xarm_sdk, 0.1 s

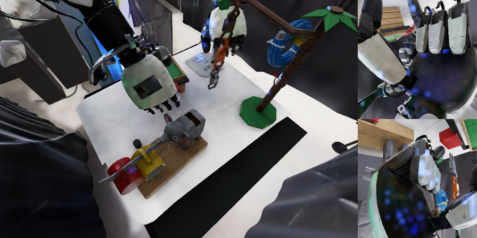R 410 -11 101, -27 79 -56, -76 18 62, 56, tips 12 111 79, 15 29 84, 15 73 13, 34 72 4, 50 73 -9. L 368 177 59, -29 -52 -80, 91 -41 -7, 43, tips 34 -110 69, 34 -40 71, 19 -73 9, 32 -72 -5, 47 -70 -19. Camera 668 -182 402, -41 33 -85, 60 80 2
right.set_servo_cartesian([409.8, -10.9, 100.9, 131.6, 33.3, -134.8])
right.set_gripper_position(484)
right.move_thumb(11.8, 111.3, 79.2)
right.move_index(14.8, 29.0, 84.3)
right.move_middle(14.9, 73.2, 12.6)
right.move_ring(34.2, 71.8, 3.7)
right.move_little(50.2, 73.3, -8.9)
left.set_servo_cartesian([368.0, 177.2, 59.4, -175.2, 36.2, 68.8])
left.set_gripper_position(392)
left.move_thumb(34.5, -109.9, 68.7)
left.move_index(34.4, -39.6, 71.2)
left.move_middle(18.7, -72.6, 9.3)
left.move_ring(31.6, -71.6, -4.7)
left.move_little(46.7, -70.3, -18.6)

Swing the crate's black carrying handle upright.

right.set_servo_cartesian([410.0, -11.1, 100.9, 131.7, 33.3, -134.9])
right.set_gripper_position(460)
right.move_thumb(11.8, 111.6, 79.3)
right.move_index(14.7, 28.8, 84.3)
right.move_little(50.2, 73.3, -9.0)
left.set_servo_cartesian([374.2, 187.9, 51.7, -173.4, 36.0, 75.3])
left.set_gripper_position(433)
left.move_thumb(34.6, -109.3, 68.6)
left.move_index(34.5, -40.2, 71.1)
